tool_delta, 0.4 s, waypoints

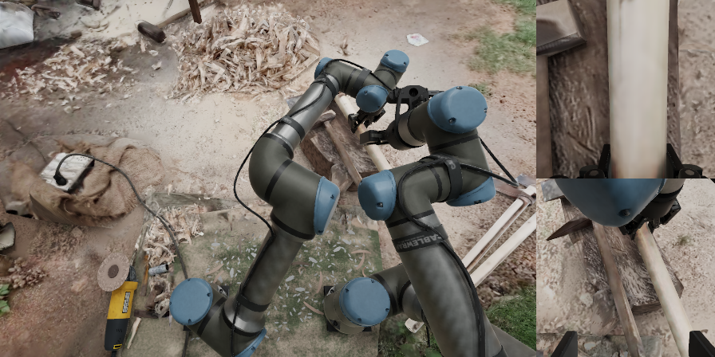R 299 606 457, 0 88 47, 100 0 0, 88. L 335 830 692, -6 100 5, 95 4 31, 43. Camera 1035, -1 87 50, 100 2 0

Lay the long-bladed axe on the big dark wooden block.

L498501521501500501460
